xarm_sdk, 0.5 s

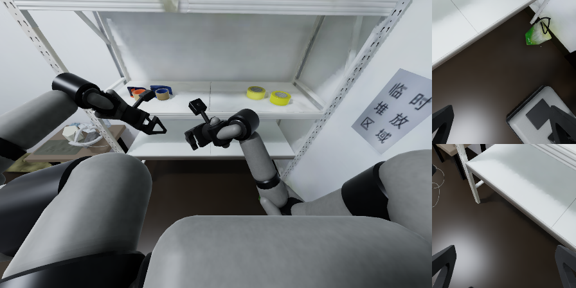R 463 122 104, 57 55 -61, 69 -72 0, 89. L 498 284 104, 37 -51 -78, -63 -75 18, 89. Base. Camera 65 55 445, 71 -1 -70, 0 -100 1
right.set_servo_cartesian([462.7, 121.5, 104.0, 179.6, -52.6, 44.2])
right.set_gripper_position(843)
left.set_servo_cartesian([497.8, 283.7, 104.4, 166.6, -36.9, -31.9])
left.set_gripper_position(839)
base.move(0.0, 0.0, 0.0)

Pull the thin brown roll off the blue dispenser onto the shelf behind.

right.set_servo_cartesian([463.2, 135.3, 109.8, 178.2, -53.7, 45.6])
left.set_servo_cartesian([498.4, 284.8, 105.2, 166.6, -36.9, -31.9])
left.set_gripper_position(845)
